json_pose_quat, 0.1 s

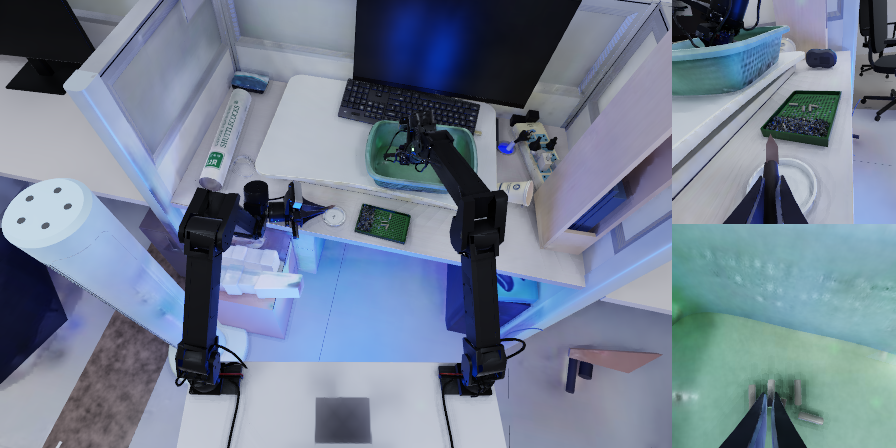R 601 -198 26, 56 4 -83, 9 -100 1, 6. L 435 56 -8, 14 -99 -9, -99 -13 -7, 11. Camera -134 29 873, 51 -2 -86, 0 -100 2
{"right": {"position": [0.601, -0.198, 0.026], "rotation": [0.010, -0.955, -0.044, -0.293], "gripper": 0.006}, "left": {"position": [0.435, 0.056, -0.008], "rotation": [0.422, 0.541, -0.504, 0.524], "gripper": 0.011}}

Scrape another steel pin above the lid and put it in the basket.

{"right": {"position": [0.590, -0.194, 0.045], "rotation": [0.013, -0.949, -0.024, -0.313], "gripper": 0.019}, "left": {"rotation": [0.422, 0.540, -0.505, 0.524], "gripper": 0.000}}
